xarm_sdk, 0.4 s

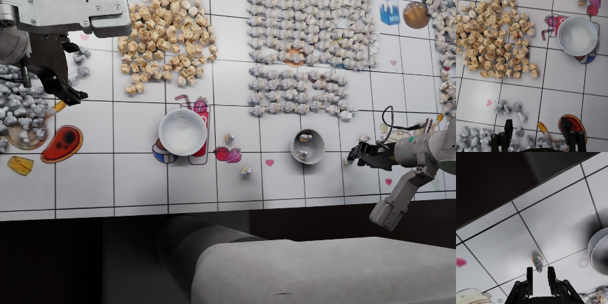R 214 -310 50, 1 0 -100, 43 90 1, 21. L 339 264 137, 8 -42 -90, -98 -19 0, 69. Camera 149 199 707, 11 -30 -95, -2 -95 30
right.set_servo_cartesian([214.2, -309.6, 49.7, 179.7, 0.4, 154.3])
right.set_gripper_position(256)
left.set_servo_cartesian([338.8, 264.3, 136.5, -179.9, -25.2, -79.3])
left.set_gripper_position(838)

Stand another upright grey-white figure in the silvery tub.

right.set_servo_cartesian([213.4, -309.7, 35.5, 179.8, 0.3, 154.1])
right.set_gripper_position(264)
left.set_servo_cartesian([338.8, 264.4, 136.4, -179.8, -25.1, -79.3])
left.set_gripper_position(847)
